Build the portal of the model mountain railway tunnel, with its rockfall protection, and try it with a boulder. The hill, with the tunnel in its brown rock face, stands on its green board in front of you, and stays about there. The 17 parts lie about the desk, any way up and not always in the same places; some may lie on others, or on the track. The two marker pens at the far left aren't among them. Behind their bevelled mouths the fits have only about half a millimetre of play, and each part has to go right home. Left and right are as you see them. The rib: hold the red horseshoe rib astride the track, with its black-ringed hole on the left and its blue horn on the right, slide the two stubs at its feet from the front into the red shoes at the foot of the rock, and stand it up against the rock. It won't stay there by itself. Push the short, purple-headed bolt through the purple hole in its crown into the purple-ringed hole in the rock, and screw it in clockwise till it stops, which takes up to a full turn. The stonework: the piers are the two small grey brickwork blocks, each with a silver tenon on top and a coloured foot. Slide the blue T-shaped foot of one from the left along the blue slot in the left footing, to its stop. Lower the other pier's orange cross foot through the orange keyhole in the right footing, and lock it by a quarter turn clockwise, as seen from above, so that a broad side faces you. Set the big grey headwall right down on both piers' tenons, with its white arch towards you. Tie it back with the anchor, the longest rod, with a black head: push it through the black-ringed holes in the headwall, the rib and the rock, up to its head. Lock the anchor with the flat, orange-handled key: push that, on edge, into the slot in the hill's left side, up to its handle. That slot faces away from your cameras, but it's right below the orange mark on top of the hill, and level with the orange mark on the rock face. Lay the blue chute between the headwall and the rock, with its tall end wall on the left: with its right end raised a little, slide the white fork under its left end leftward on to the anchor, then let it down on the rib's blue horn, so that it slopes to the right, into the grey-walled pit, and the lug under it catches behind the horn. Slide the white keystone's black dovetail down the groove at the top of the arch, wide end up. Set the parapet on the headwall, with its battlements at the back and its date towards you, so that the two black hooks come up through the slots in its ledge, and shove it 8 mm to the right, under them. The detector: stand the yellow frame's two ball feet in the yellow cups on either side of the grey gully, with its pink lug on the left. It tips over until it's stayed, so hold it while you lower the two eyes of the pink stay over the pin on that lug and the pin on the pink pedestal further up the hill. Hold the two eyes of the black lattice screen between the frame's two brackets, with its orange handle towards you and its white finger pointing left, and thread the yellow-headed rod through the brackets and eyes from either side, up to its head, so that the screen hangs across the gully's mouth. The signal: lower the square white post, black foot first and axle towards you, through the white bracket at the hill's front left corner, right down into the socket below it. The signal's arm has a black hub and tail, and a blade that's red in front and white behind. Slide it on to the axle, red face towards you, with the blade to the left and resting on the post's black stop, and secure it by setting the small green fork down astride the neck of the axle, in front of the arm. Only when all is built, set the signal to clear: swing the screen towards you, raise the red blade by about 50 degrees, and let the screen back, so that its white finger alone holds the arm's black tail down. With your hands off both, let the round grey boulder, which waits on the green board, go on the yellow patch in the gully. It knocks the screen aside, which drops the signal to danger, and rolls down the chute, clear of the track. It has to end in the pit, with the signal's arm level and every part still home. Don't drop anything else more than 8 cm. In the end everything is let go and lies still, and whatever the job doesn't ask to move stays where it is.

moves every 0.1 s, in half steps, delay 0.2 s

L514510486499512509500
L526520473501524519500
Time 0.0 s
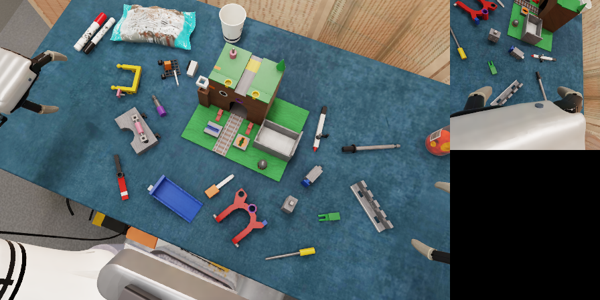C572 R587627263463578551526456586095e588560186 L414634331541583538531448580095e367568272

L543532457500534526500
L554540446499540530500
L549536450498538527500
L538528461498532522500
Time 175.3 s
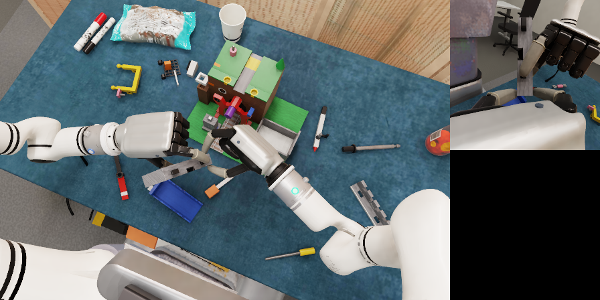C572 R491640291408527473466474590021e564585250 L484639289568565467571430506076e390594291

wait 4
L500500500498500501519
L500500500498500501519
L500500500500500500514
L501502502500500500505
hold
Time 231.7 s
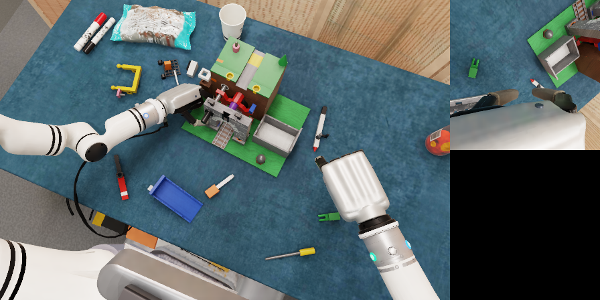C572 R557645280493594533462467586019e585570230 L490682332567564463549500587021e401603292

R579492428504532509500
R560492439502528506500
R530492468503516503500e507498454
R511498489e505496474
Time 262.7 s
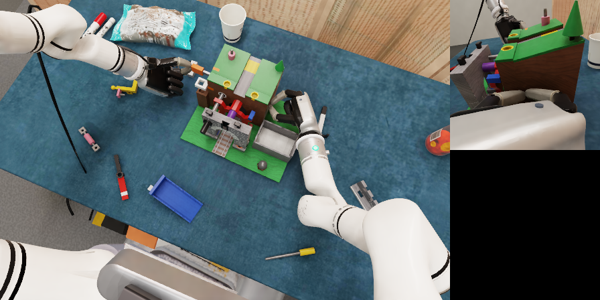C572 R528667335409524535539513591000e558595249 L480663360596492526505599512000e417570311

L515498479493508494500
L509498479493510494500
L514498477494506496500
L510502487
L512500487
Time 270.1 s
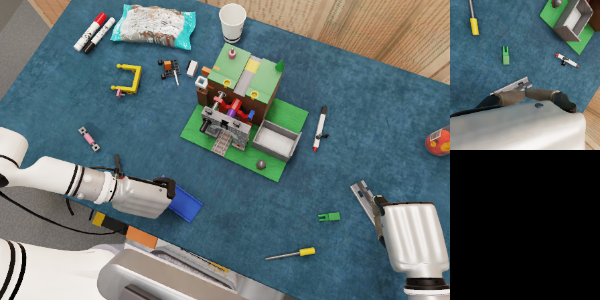C572 R573644264493593537486462592000e589573215 L461673284511583554581524446000e390569300

R513502495 L497502497
R513502495 L497502497
R514502497 L497502497
R512502497 L497502497
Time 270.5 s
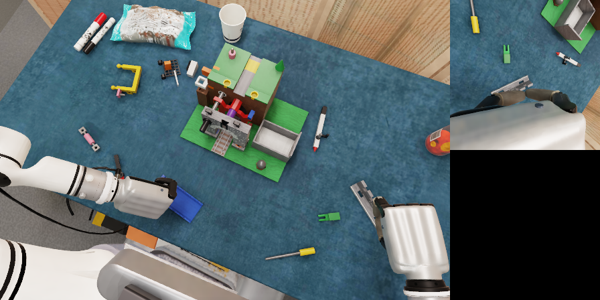C572 R573644264493593537486462592000e589573214 L461673284511583554581524446000e390570301

R507502497
R504502499
hold
hold
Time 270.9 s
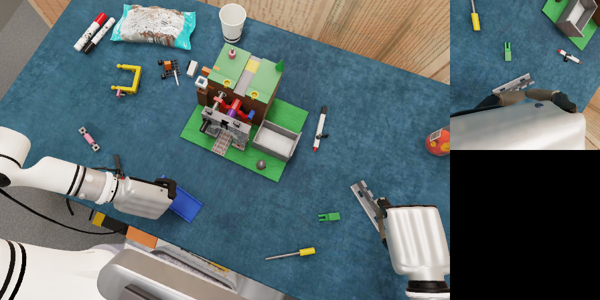C572 R574644264495593537487463592000e589573214 L461673284511583554580524446000e390570301

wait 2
L500500500500500500521
L500500500500500500521
L500500500500500500514
L500500500500500500505
hold
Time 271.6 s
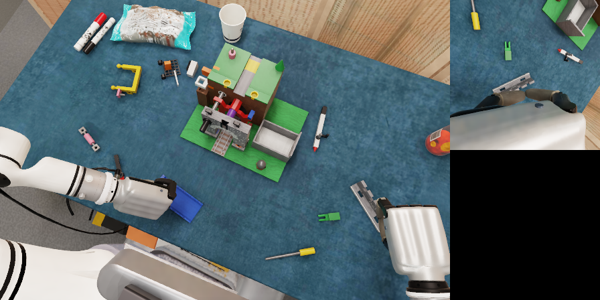C572 R574644264495593537487463592000e589573214 L461673284511583554580524446013e391570301

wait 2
L498506505489498504500
L498510512479496506500
L504508520481500506500
L504508516479500506500
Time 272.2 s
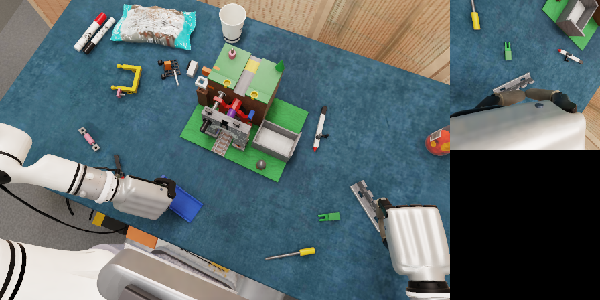C572 R574644264495593537487463592000e589573214 L460674284507588546581522446014e395569303

L505508513478500504500
L505508513478500504500
L504512511486502503500
L506514510494502500500
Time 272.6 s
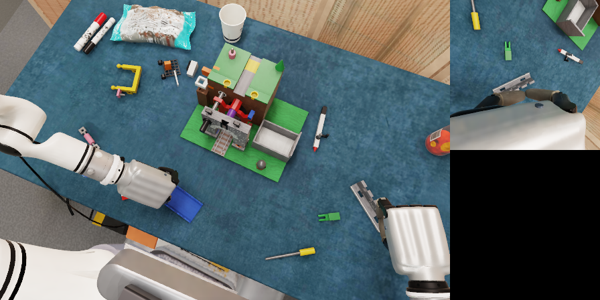C572 R574644264495593537487463592000e589573214 L460677287501595530582517445014e405567308

L502514506
L504512505
L503512503
L501512504
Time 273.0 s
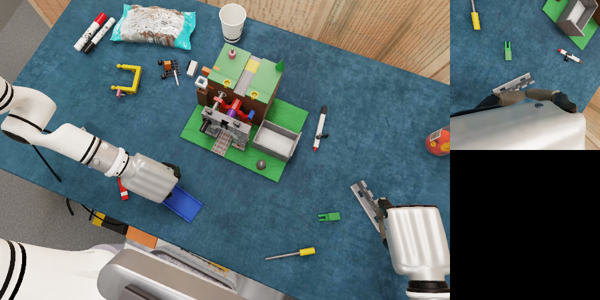C572 R574644264495593537487463592000e589573214 L460680289501596527581515444014e409569309

L501514504
L501510502
L502504499
hold
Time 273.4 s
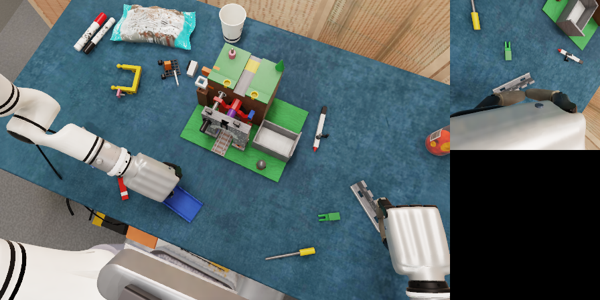C572 R574644264495593537487463592000e589573214 L460682289501596527581515443014e410571309

hold
hold
hold
L501500502500500500482
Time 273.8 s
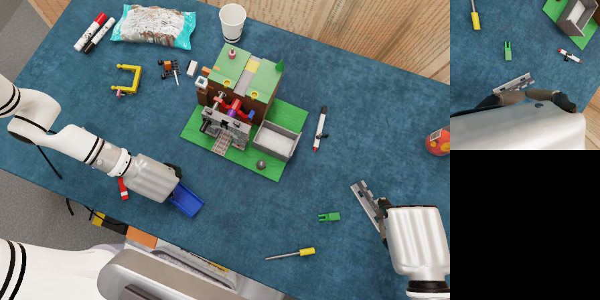C572 R574644264495593537487463592000e589573214 L460682289501596527581515443014e410571309

L501500502500500500482
hold
hold
hold
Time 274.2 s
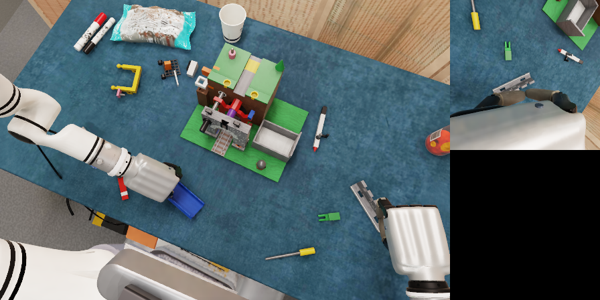C572 R574644264495593537487463592000e589573214 L460682290501596527581515444008e410570309

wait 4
L500478500
L500456500
L512436519
L524428538
L544422562506500498497
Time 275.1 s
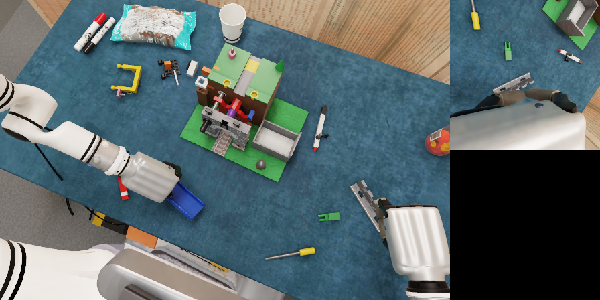C572 R574644264495593537487463592000e589573214 L461675289501597526581515443008e411563310

L556422577507500497497
L566430585510498494497
L573438591515496490497
L574442589516494487497
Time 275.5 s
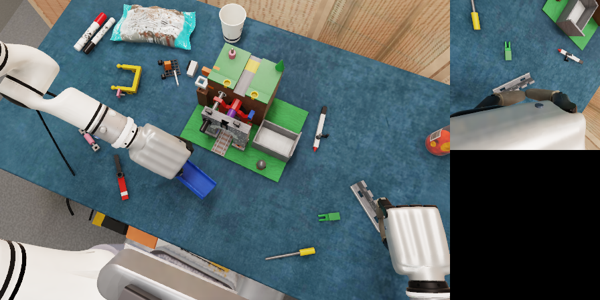C572 R574644264495593537487463592000e589573214 L472660303502596529582515445008e417551310

L575440586516492485497
L577440585514492481497
L581440584513490480497
L578458572511490478497
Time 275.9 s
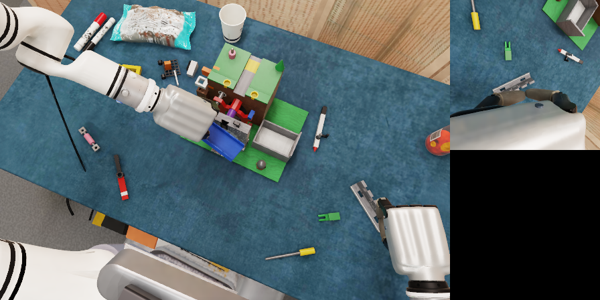C572 R574644264495593537487463592000e589573214 L487648321510591540586512450008e422547309

L576474562509490479497
L546520535504494488497
L519558514
L499550498
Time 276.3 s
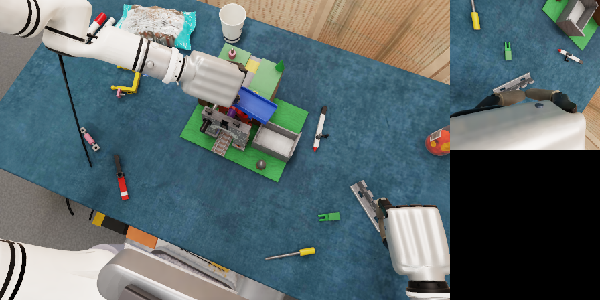C572 R574644264495593537487463592000e589573214 L502643334519586547590503456008e424551310

L500516496
hold
hold
L497470499504498499497
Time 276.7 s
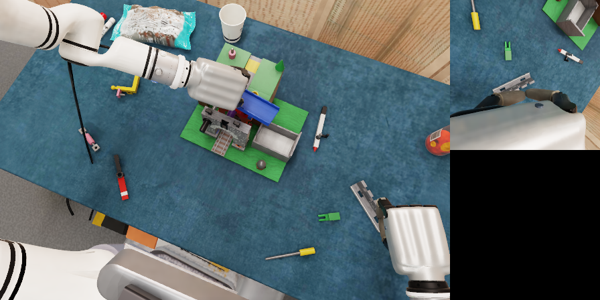C572 R574644264495593537487463592000e589573214 L502649334519587546590503456008e425554311

L497440499507496497497
L499400503511496496497
L497380503511496496497
L496424500518494491497
L492478497523490488497
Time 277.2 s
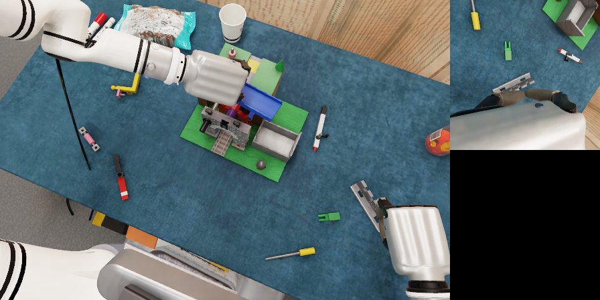C572 R574644264495593537487463592000e589573214 L501633332520584550591503458008e421547309

L486562491513490495497
L492604497507492495497
L492610490503494497497
L498586490503496497497
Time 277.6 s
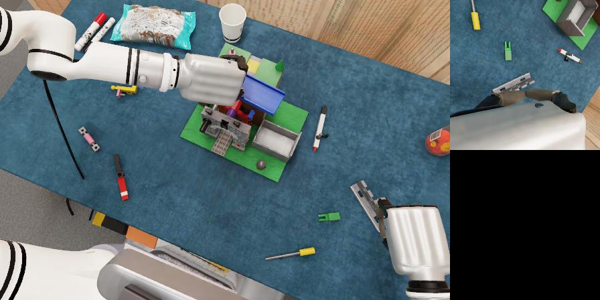C572 R574644264495593537487463592000e589573214 L500639332523574563592504462008e415550309

L503542497
L501512497
hold
hold
